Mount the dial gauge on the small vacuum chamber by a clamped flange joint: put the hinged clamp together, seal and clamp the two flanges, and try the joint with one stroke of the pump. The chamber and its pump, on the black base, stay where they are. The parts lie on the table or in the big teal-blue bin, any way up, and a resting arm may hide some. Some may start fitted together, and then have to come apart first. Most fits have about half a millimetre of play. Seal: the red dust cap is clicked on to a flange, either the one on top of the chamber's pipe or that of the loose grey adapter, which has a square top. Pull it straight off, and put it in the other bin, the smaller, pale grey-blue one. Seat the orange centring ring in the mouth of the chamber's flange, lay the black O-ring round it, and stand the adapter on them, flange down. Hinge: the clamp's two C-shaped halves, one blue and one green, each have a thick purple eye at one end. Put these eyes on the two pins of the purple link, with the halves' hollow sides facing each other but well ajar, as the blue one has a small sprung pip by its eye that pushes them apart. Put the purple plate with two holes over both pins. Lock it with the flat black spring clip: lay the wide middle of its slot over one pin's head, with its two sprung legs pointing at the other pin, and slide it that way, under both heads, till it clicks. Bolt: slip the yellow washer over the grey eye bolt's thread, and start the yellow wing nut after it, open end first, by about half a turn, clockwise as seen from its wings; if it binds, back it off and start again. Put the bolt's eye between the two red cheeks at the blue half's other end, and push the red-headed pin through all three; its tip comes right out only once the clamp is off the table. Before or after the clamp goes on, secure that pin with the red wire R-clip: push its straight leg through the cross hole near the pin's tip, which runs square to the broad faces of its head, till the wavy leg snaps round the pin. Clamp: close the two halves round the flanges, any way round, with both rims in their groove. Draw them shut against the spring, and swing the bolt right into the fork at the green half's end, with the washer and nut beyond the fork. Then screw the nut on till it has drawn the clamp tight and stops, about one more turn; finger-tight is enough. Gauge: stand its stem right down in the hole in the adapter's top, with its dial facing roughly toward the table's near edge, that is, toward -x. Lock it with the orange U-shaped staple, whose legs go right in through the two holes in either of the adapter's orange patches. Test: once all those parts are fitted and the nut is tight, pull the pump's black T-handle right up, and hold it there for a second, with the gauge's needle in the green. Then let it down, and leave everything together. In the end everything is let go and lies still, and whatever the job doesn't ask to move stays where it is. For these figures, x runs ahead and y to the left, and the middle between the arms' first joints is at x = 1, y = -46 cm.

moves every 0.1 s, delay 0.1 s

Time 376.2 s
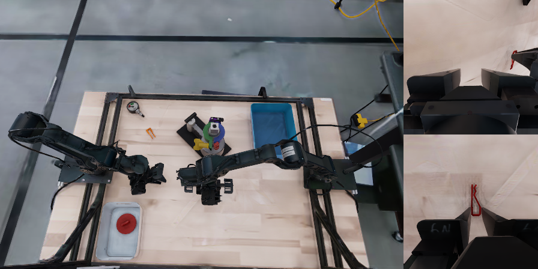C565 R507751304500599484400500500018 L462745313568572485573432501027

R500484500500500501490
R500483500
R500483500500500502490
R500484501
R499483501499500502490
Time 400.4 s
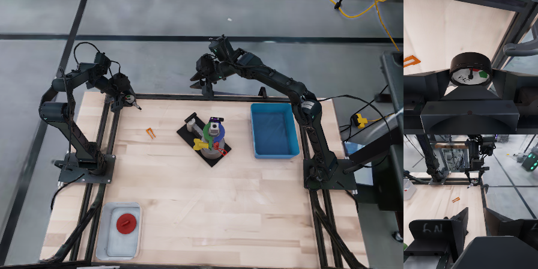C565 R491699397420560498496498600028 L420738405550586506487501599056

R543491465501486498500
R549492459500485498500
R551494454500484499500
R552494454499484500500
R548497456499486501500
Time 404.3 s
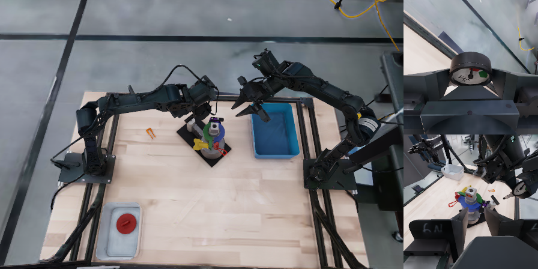C565 R529693363426559467459499591028 L500695386525560576572436527056

L531456443517507495490
L523461446515506495490
L516466452512505495490
L511472460510504495490
L506481471507503496490
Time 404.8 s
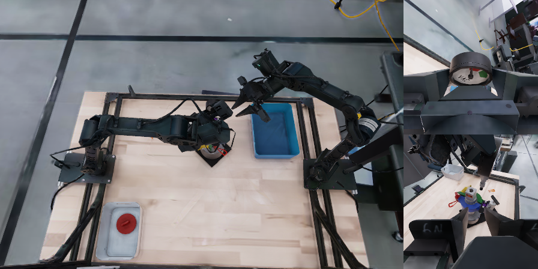C565 R529693363426559467459499591028 L512677361538538584568427502056

L503490483504502498490
L501496494
hold
hold
hold
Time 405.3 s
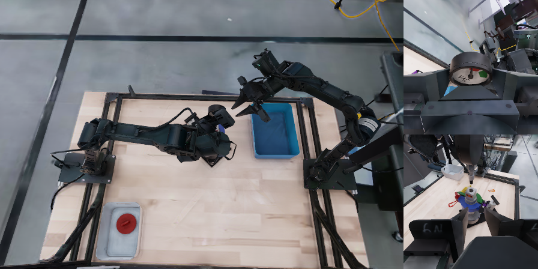C565 R529693363426559467459499591028 L513674355541533585566425497056

hold
L500505500
L501515500
L501517500
L500509500
L499502500
hold
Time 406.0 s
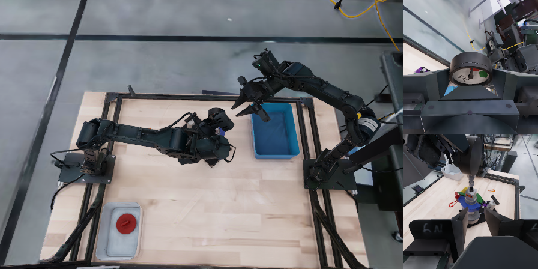C565 R529693363426559467459499591028 L513678355541533585566425497056

hold
hold
L500503500
L499505500
L499506499499500499490
L499505499
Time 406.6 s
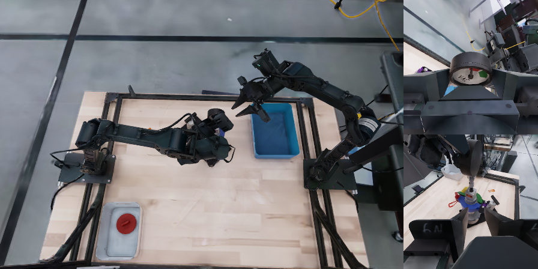C565 R529693363426559467459499591028 L513680355541533585566425497056

L499503500
L499503500
L500503500
L500504500
L500505500
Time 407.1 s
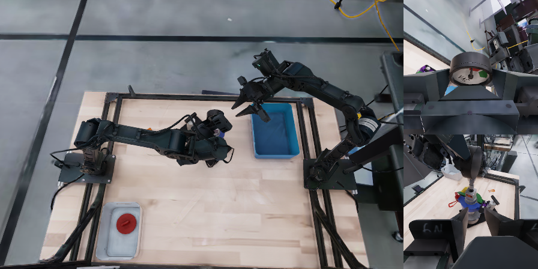C565 R529693363426559467459499591028 L512682355541533585565424497056

L500505500
L500503500
L500504500
L500505500
L500505500
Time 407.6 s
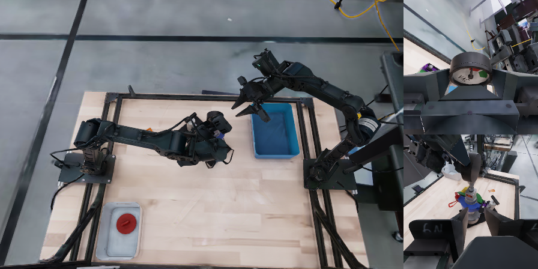C565 R529693363426559467459499591028 L512684355541533585565424497056

L500503500
L500503500
hold
hold
hold
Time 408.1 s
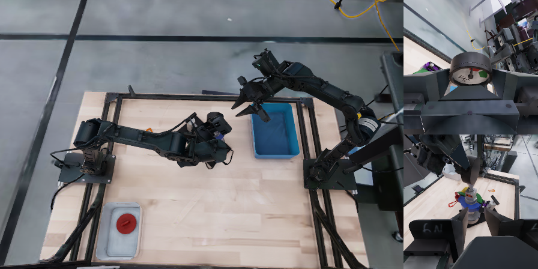C565 R529693363426559467459499591028 L512685355542533585565424497056

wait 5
L500502500
L501504499
L500505499
L500504500
L500504500
L500504500
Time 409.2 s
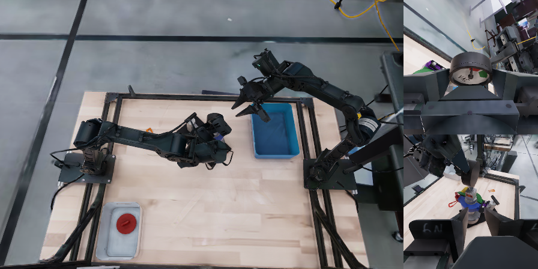C565 R529693363426559467459499591028 L512687355542533585565424497056

L500504500
L500504500
L500505500
L501505500
L500505500
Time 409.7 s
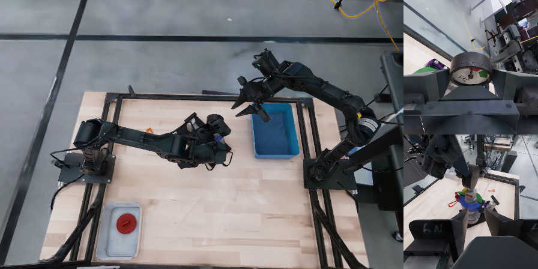C565 R529693363426559467459499591028 L512689355542533585565424498056

L500506500
L500503500
hold
hold
hold
L500500500500500500514
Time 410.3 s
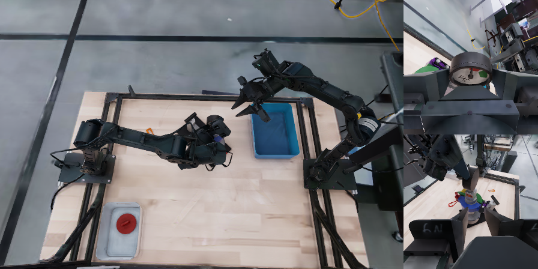C565 R529693363426559467459499591028 L512690355542533585565424498056

L500500500500500500509
L500500500500500500508
hold
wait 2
L498496496
L496493491
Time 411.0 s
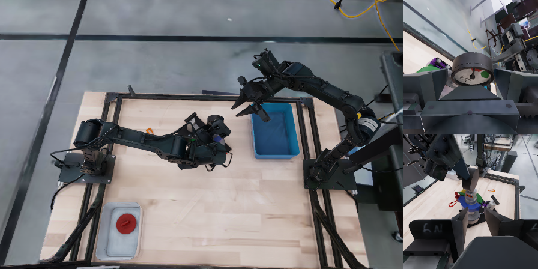C565 R529693363426559467459499591028 L512690355541533585565424497065

L495490489
L494489489
L494490490
L495491491
L495489494
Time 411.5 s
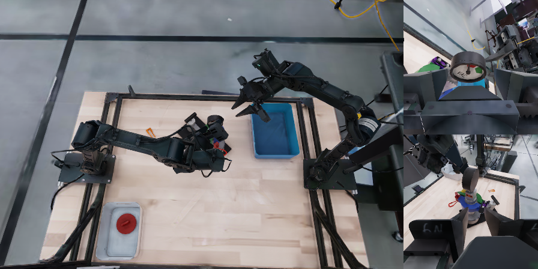C565 R529693363426559467459499591028 L509686349541533585566425497065

L494487497
L494485498
L495485497500500498500
L495485497
L494486497
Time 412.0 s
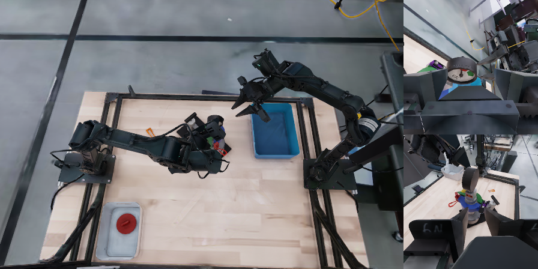C565 R529693363426559467459499591028 L507680348542532585565424497065

L494488498
L495487498
L495486498
L494485499500500498500
L495485499
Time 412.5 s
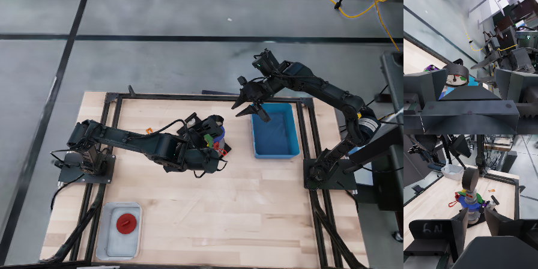C565 R529693363426559467459499591028 L505673347542532585564423497065

L495485499
L494485499
L494487499
L495487499500500499500
L495486498
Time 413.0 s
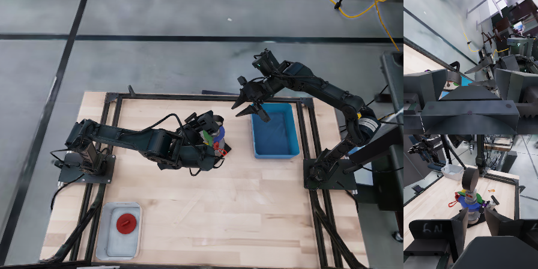C565 R529693363426559467459499591028 L502666347542531585563422497065

L494485499
L494485499500500498500
L495485499
L494485499
L494486499
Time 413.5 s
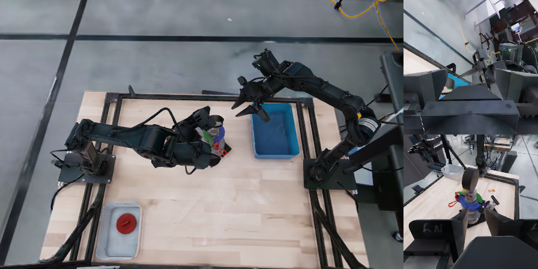C565 R529693363426559467459499591028 L499658346543530585562421497065

L495487499
L495486499500500499500
L495486499
L494486499500500498500
L494487499
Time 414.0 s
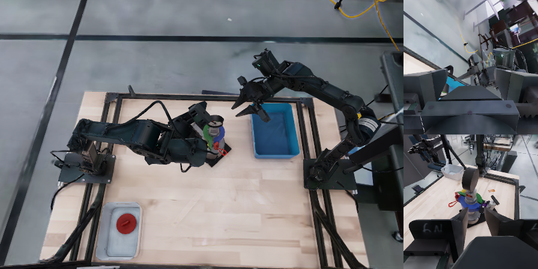C565 R529693363426559467459499591028 L497651346543530585561421497065

L495486499
L495486499
L497492500
L499498499
hold
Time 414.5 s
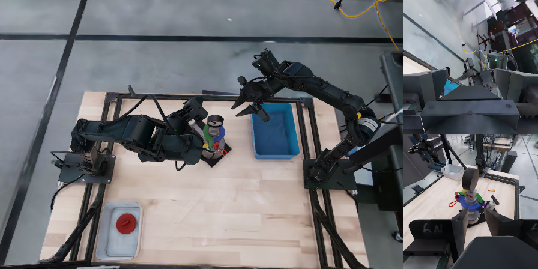C565 R529693363426559467459499591028 L495647346544529585560420497065

hold
hold
R496502504
R487505512499500502500
R476510525498500504500
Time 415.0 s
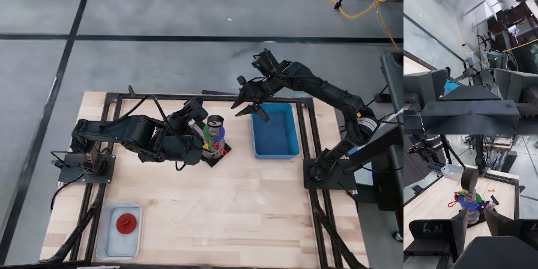C565 R528694365426558467458499591028 L495647345544529585560420497065

R466516535497500506500
R461524542497500508500
R460531546497500509500
R462538547497499509500
R466542544497499508500
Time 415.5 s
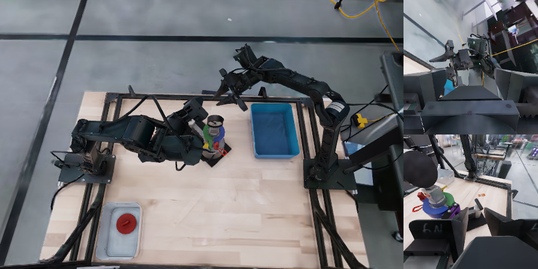C565 R510706384419547464459498591028 L495647345544529585560420497065

R472544538497499507500
R480540531497499507500
R487532523498499506500
R492520514499500503500
R497508506
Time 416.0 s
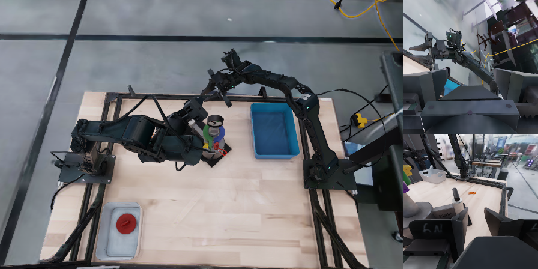C565 R500726399415536461458498591028 L495647345544529585560420497065

R499501501
hold
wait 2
L501502502
L502508507499500503500
L504517512498500508500
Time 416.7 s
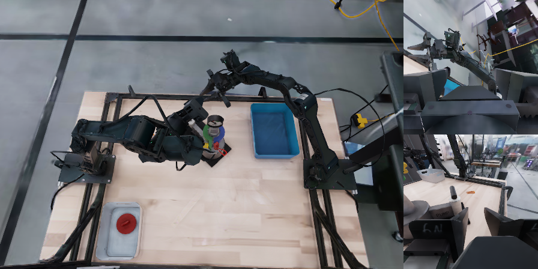C565 R499727400415536462458497591028 L495648346543530585560420497065

L505527518496500513500
L505536524494500516500
L504545529492500518500
L500552533489500520500
L495559537486500522500
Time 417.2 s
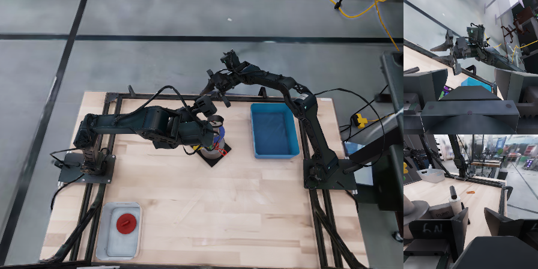C565 R499727400415536462458497591028 L496668360531551581580441506065

L489564540483500523500
L482568540481500522500
L475570537478499521500
L468571534474499519500
L461569528471499516500
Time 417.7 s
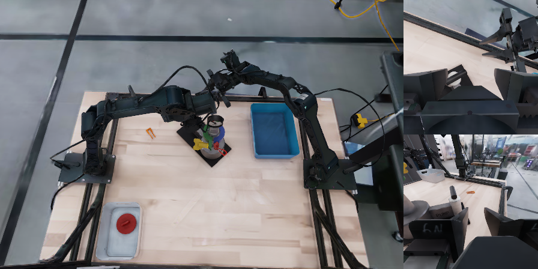C565 R499727400415536462458497591028 L485702379503583556595480524065

L456567522470498512500
L455562515469498508500
L454556508468497504500
L455550502468496500500
L457543496469494496500
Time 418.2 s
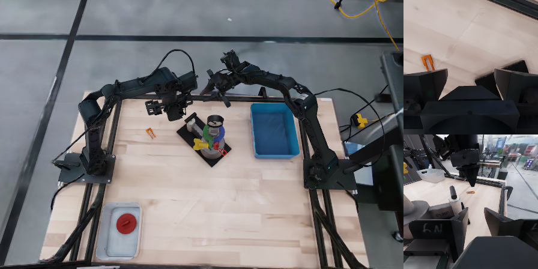C565 R499727400415536462458497591028 L461731386490599504594509533065

L462536492471493492500
L467529489473492489500
L472522487476492487500
L477516487480491486500
L482512488483491486500
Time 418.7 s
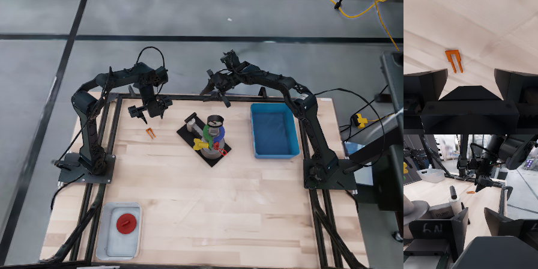C565 R499727400415536462458497591028 L444745380511591459590508543065

L486508490486491486500
L489505492489492487500
L492503494492493489500
L495502496494494492500
L497501498497497496500
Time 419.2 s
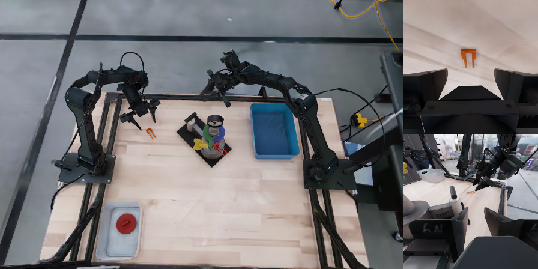C565 R499727400415536462458497591028 L439747377535577447583500555065

hold
hold
hold
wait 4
L500500500500499499471
L500500500500500500471
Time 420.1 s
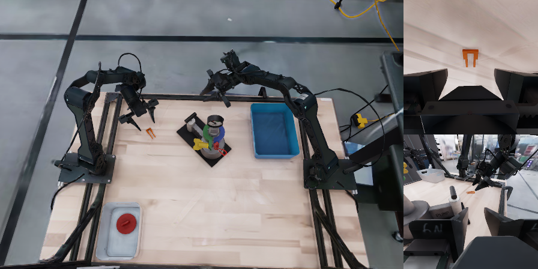C565 R499727400415536462458497591028 L439747376536577447583499556054

L500500500500500500482
hold
hold
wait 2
L501503499
L501506499
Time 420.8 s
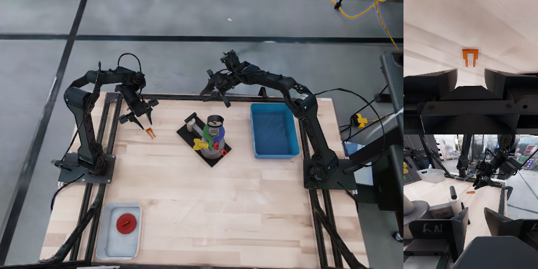C565 R499727400415536462458497591028 L439747376537577447583499556037

L501507499
L501507498
L501506498
L501506499
L501505499
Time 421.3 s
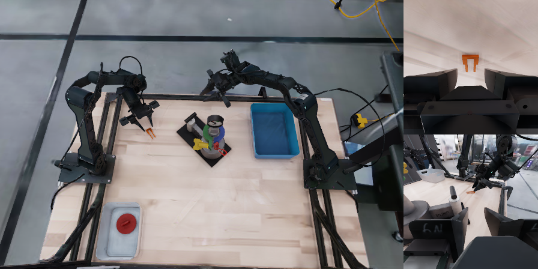C565 R499727400415536462458497591028 L440751375537577447583499556037

L501505499
L501504499
L501504499
L501504499
L501505499
